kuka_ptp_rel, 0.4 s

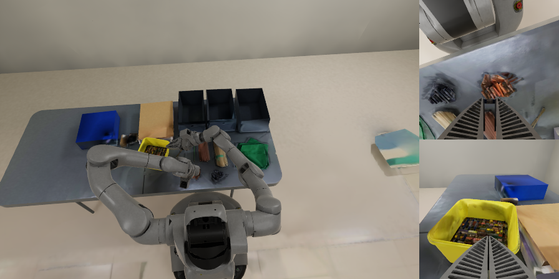R joints -24 -9 -45 -56 14 -14 57, 592 211 124, 8 89 -45, 100 -9 1, 0. L joints -37 46 127 -139 40 -4 -60, 415 55 102, 37 -13 -92, 32 95 0, 18. Camera -184 -6 1325, 56 -3 -83, -7 -100 -1

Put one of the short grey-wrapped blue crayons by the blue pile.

L: PTP_REL {A1 6.96, A2 -10.16, A3 -1.86, A4 4.41, A5 2.07, A6 7.08, A7 -2.04}
L: GRIP(12.0)
